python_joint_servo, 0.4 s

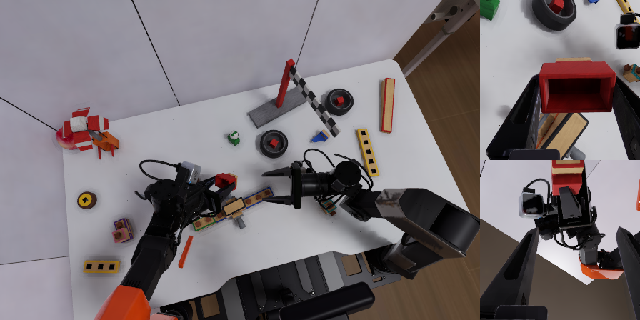R joints 34 107 -30 -77 43 144, 275 -6 165, 22 97 -4, -82 17 -54, 62. L joints -24 92 -49 -12 -34 -14, 317 91 153, 39 -79 -47, -59 -61 53, 52. Camera 177 86 823, 27 -7 -96, -26 -97 0
right.servo_j([0.586, 1.867, -0.520, -1.346, 0.755, 2.515])
right.gripper.move(0.062)
left.servo_j([-0.426, 1.612, -0.847, -0.215, -0.586, -0.249])
left.gripper.move(0.052)

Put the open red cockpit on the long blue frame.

right.servo_j([0.428, 1.620, -0.381, -1.255, 0.902, 2.517])
right.gripper.move(0.076)
left.servo_j([-0.509, 1.700, -1.046, 0.031, -0.484, -0.098])
left.gripper.move(0.035)
